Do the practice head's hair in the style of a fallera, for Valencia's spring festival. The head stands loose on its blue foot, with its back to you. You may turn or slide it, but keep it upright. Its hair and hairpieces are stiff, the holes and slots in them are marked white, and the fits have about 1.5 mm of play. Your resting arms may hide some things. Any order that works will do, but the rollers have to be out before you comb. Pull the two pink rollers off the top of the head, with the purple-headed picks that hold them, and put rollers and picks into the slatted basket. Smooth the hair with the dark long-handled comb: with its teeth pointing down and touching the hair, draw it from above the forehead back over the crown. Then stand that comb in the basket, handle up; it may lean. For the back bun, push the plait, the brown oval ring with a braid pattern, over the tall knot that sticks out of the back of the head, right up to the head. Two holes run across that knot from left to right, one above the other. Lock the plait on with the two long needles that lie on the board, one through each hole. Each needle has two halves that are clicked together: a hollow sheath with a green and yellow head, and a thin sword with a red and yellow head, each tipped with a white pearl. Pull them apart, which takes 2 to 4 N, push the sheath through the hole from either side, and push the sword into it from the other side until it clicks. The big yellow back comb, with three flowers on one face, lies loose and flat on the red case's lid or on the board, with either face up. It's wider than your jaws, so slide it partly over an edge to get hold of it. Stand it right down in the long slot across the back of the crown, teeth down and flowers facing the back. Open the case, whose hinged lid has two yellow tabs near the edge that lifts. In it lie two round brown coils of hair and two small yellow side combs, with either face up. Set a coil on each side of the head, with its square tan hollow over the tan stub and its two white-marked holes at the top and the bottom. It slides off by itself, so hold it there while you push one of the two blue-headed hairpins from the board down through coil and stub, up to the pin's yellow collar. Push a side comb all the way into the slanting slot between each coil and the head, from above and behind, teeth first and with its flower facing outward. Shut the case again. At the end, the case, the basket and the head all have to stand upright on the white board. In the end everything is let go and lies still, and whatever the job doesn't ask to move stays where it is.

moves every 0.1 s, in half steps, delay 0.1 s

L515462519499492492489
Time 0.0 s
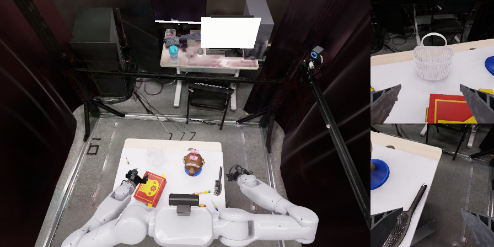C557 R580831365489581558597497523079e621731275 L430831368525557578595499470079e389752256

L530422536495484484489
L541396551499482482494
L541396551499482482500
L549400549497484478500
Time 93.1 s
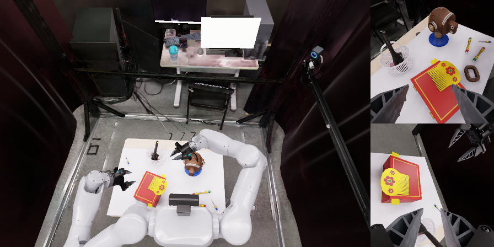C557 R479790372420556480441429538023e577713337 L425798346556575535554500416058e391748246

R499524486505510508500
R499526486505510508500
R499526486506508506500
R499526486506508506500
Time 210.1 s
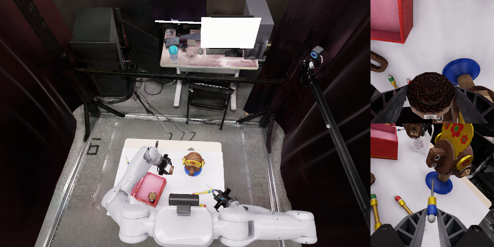C557 R544831336451556567561468572012e620734274 L479835370546588489523500597057e412775307

R495480516502494494490 L515502521
R495474520504492494490 L518500527500498500490
R495474520504492494490 L518500527
R495474520504492494490 L518500525500498500490
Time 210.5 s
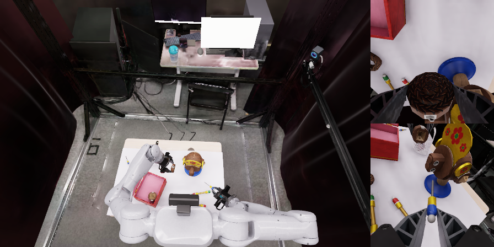C557 R543828339450557565556464575012e621731273 L481836374546588490522500598057e415776310

R495474520504492494490 L518502525e514492525
R495474522505492492490 L518502527500498500490e516492525
R495474520505492492490 L514502529
R493476520504492494490 L514506529
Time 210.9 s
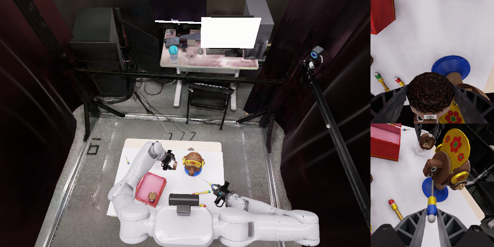C557 R542823342449558563550460577012e621729272 L485836379546588490521500598057e419775315

R495478518504494494490 L512508529
R495476518504494494490 L512508529500498500490
R493478518504492494490 L510506529
R493478520505492492490 L510506529
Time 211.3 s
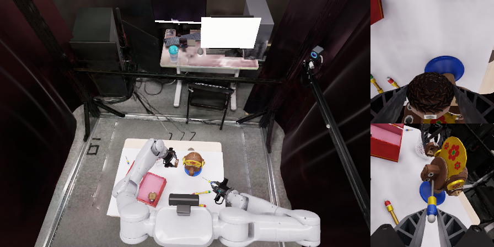C557 R541819345448559562544456578012e621728272 L487838384546588490520500598057e424774319

R493478518505492492490 L512506531
R495484512502494496490 L509504519
R497484514502494496490 L511504515500498498490
R493480518505490492490 L515506519
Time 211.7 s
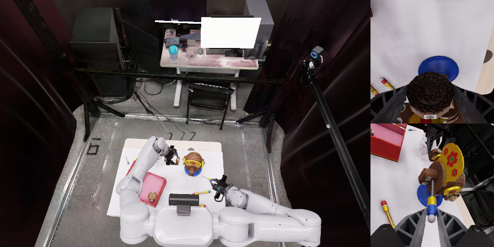C557 R540816348448560560538453580012e621727272 L488840388547588490520500598057e428773323

R490474523507488490490 L521506521
R490474523507490490490 L523504522
R489476521505490492490 L519506519
R487476521505488492490 L511502513
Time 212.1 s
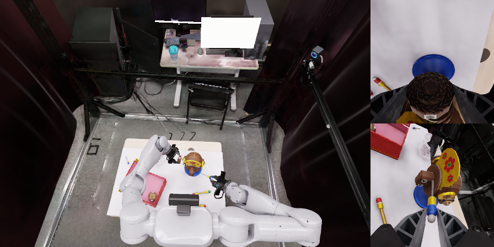C557 R538812351448562558528448581012e621727272 L492841392547588490519500598057e432772325

R486476523507486490490 L504498506
R486476523507486490490 L502498504
R486476523507488490490
R489480519505492492490
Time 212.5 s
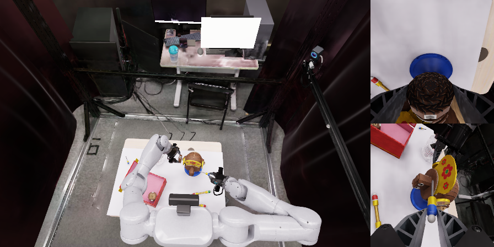C557 R536808355447565555515444581012e621728274 L493841393547588490519500598057e434772326

R487482517505490492490
R487480519507486490490
R486478523507486488490
R488478525507486488490
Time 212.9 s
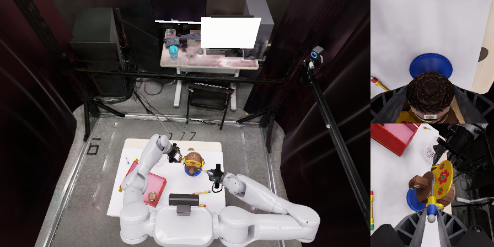C557 R534805358448567553505441581012e621730276 L493841393547588491519500598057e434772327

R484478525507486490490
R486480525507486488490
R484478525507484488490
R486480523507486490490
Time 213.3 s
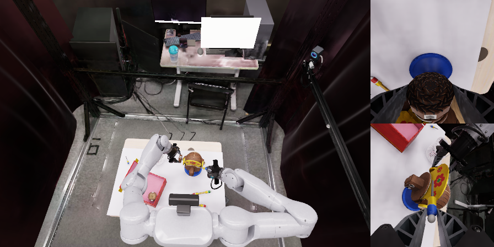C557 R532802362448570550491438578012e620732280 L493841393547588491519500598057e434772327

R486482523507486490490
R484482523507484488490
R482478527509484487490
R485482521507488490490
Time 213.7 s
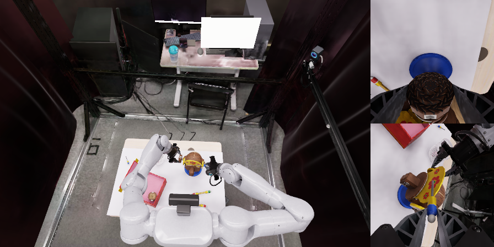C557 R530798366450573547475436573012e619735286 L493841393547588491519500598057e434772327

R485484519505488490490
R485484521507484488490
R480480527509482489490
R487486519505488490490
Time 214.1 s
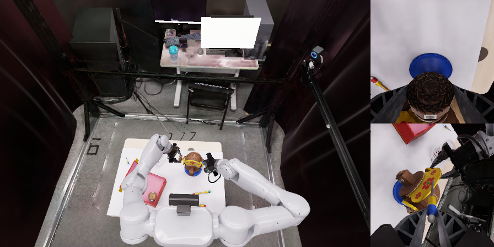C557 R528796369452575545464436568012e617737291 L493841393547588491519500598057e434772327

R485486519505486490490
R483486521507482486490
R480484525509482487490
R478486523507480484490
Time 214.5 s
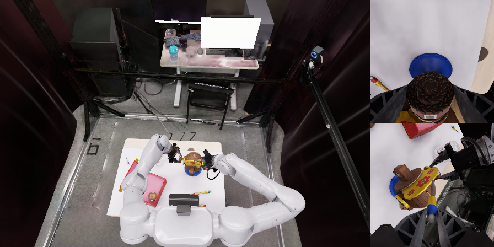C557 R525794373454578543451438561012e615739297 L493841393547588491519500598057e434772327

R480488525507478482490
R478488523507482486490
R479492521507480484490
R479496521509476481490
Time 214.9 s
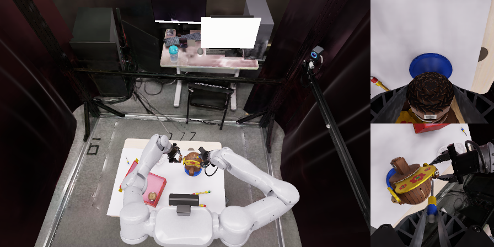C557 R522792377458581540436442551012e611740305 L493841393547588491519500598057e434772327

R481494519507482486490e480510531
R479498517507482486490e478510533
R477502519507478482490
R481502513505482486490
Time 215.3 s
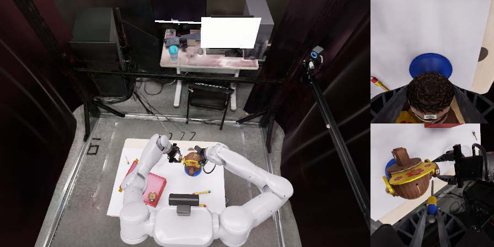C557 R519792381462584539423448537012e607741312 L493841393547588491519500598057e434772327

R481502515507482486490
R481508517509478481490
R481504513507484486490
R479506511505482486490
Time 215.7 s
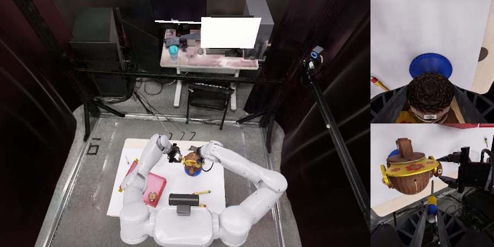C557 R516793384467586539413456524012e602741318 L493841393547588491519500598058e434772327

R481512515507478480490
R481508513505482486490
R481510511505482486490
R483514513507480482490
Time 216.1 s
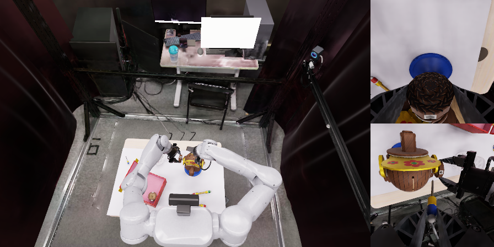C557 R513795386471588538407465510012e598741323 L493841393547588491519500598058e434772327

R481514509507482484490
R484512507507484486490
R486514507505484486490
R486514507505484486490
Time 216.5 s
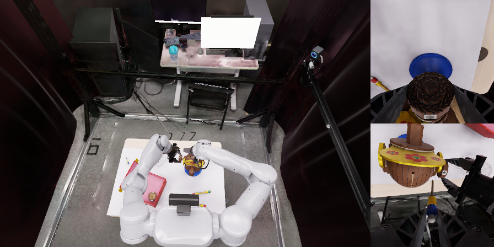C557 R510798388476589539403475496012e593740326 L493841393547588491519500598058e434772327

R487512507505488490490
R488510505503490490490
R488510505503490490490
R490510505505490492490
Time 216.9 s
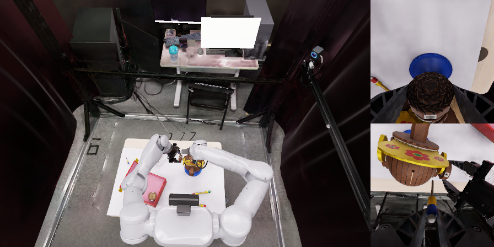C557 R508801389480589540402483488012e590741329 L493841393547588491519500598058e434772327

R492510503505490492490
R492510503503490492490
R490508503502492494490
R492504503502494496490
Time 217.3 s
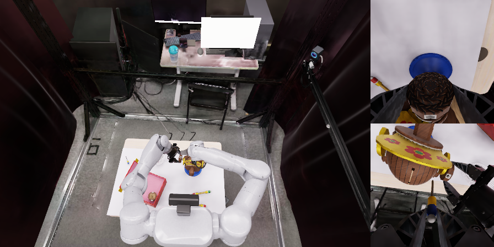C557 R507803390482589541402489481012e588741331 L493841393547588491519500598058e434772327

R494504502500494496490
R494504504502494494490
R492506505502494494490
R492506503502492494490
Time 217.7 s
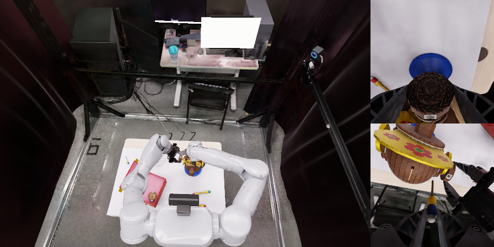C557 R506804391483589542403493477012e586741332 L493841393547588491519500598058e434772327

R494506504502492494490
R494506502502494494490
R492506503502494496490
R492506503502494494490
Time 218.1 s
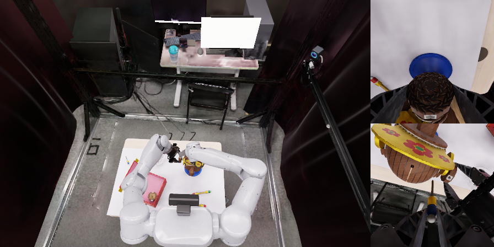C557 R505806391485589543404497473012e584741333 L493841393547588491519500598058e434772327

R494506504502494494490
R496504502500494496490
hold
hold
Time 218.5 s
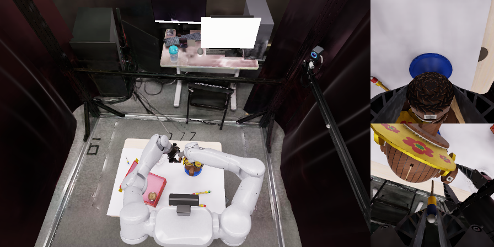C557 R504807392486589543405500469012e583741333 L493841393547588491519500598058e434772327

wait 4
L504500498
L508500497
L510500497
L510502495
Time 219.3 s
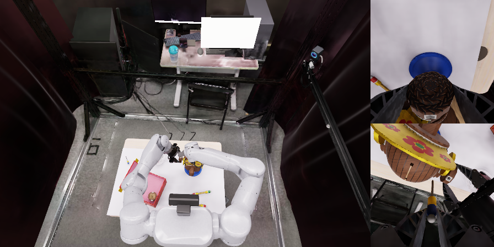C557 R504807392486589543405500469012e583741333 L494841393547588491519500598058e434772327

L510502495
L512502495
L512502497
L510502497
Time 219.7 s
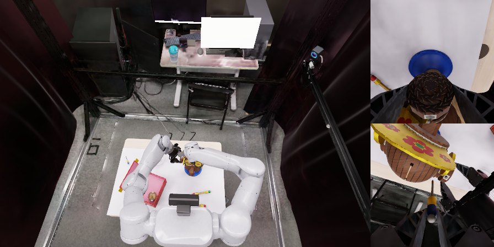C557 R504807392486589543405500469012e583741333 L496841393547588491519500598058e435772327

L506502496
L506502496
L504502496
L502502498
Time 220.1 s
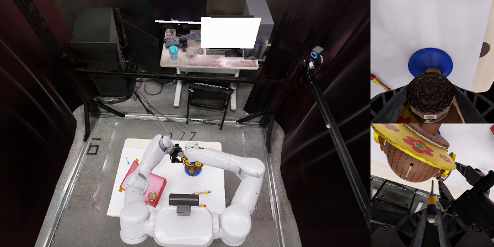C557 R504807392486589543405500469012e583741333 L497841392547588491519500598058e436772327

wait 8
L500500500
hold
hold
hold
L500500500500500500509
hold
hold
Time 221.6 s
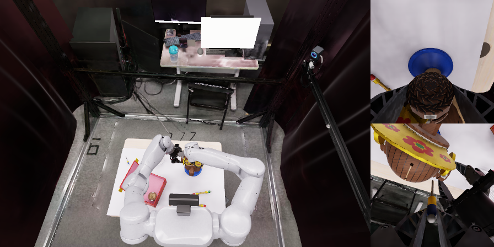C557 R504807392486589543405500469012e583741333 L497842392547588491519500598058e436772327

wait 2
L500498500498500494500
L500498500499500488500
L500500500497498486500
L498500502497498486500
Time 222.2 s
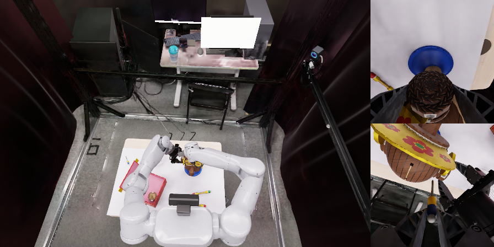C557 R504807392486589543405500469012e583741333 L497841392552585490520500598058e436773326

L498500502497498486500
L498500502497498486500
L500500500497500486500
L500500500497500486500e518508497
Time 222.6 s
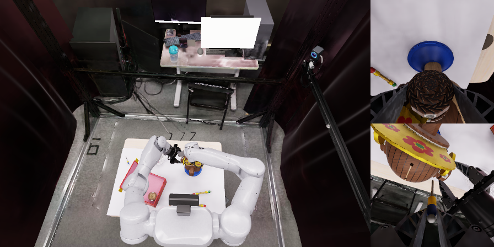C557 R504807392486589543405500469012e583741333 L497842392560579488520500598058e436773326

L500498502497498492500e516508497
hold
hold
hold
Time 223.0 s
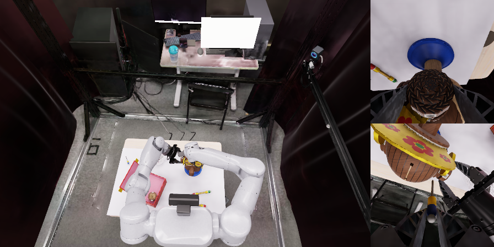C557 R504807392486589543405500469012e583741333 L497841392564576487519500598058e438774326

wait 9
L500498498
L500496498
L502498498
L502498498
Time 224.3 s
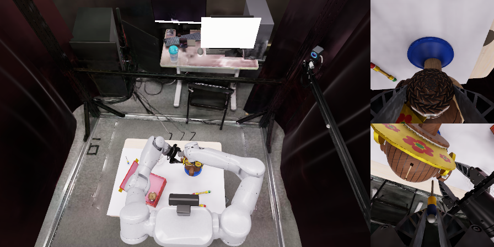C557 R504807392486589543405500469012e583741333 L498841392564576488519500598058e438774326

hold
hold
hold
hold
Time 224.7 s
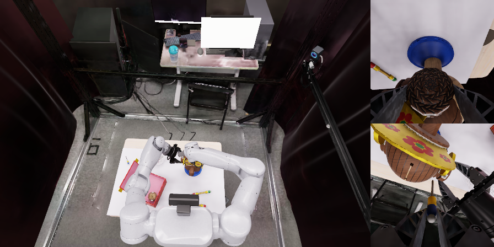C557 R504807392486589543405500469012e583741334 L498841392564576488519500598058e438774326

R492504501
R484508503 L502500498
R480512503
R488508501
R490508501
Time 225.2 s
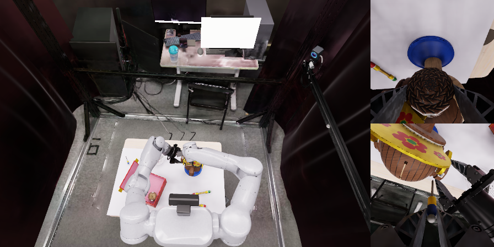C557 R501808392486589543405500469012e580741335 L498840392564576488519500598058e438774325

R488510503
R486510503500498500490
R488510501
R492508501
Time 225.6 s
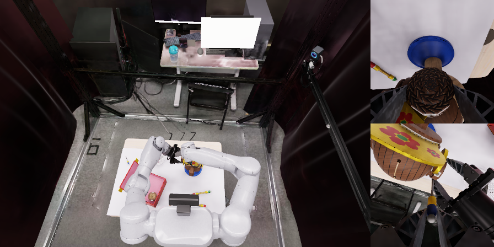C557 R499809393486589542405500468012e578742335 L498840392564576488519500598058e438774325

R494508500
R494510500 Le510504499
R496510500 Le510504499
R496510500
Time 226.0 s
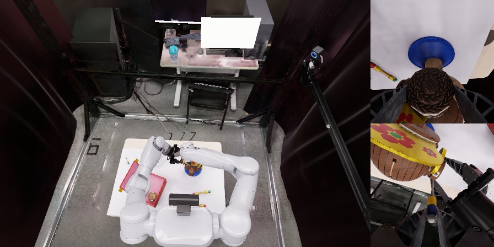C557 R497811393486589542405500468012e577743336 L498841392564576487519501598058e438775325

R496510502
R496510502498500500490
R498510500
R498512498
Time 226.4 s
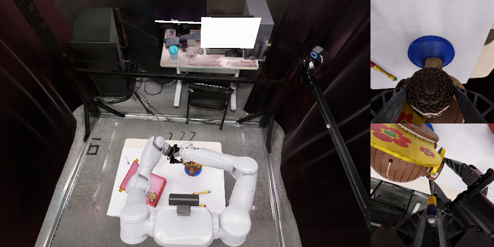C557 R497812393486590542405500468012e576744336 L498841392564576487519500598058e439775325

R498512498
R500512500
R500510500
R500510500
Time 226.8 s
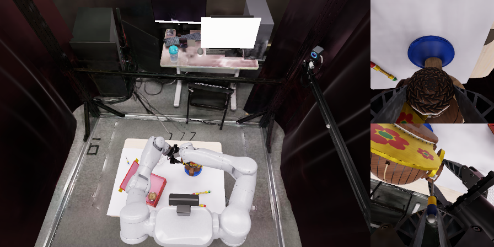C557 R497814393486590542405500468012e576744336 L498841392564576487519500598058e439775325

R500506500
hold
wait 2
R500506498
R500508498
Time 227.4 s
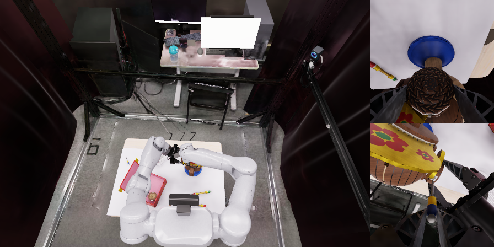C557 R497815393486590542405500468012e575745336 L498841392564576487519500598058e439775325

R500508498
R500506500
R500508500
R500510500
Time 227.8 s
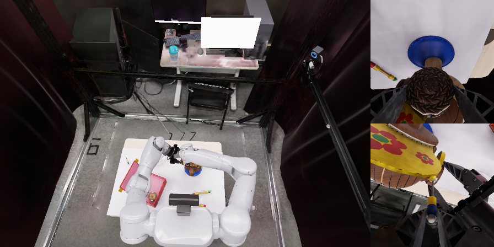C557 R497816393486590542405500468012e575745336 L498841392564576487519500598058e439775325

R500510500
R500508500
R500508500
R500508500
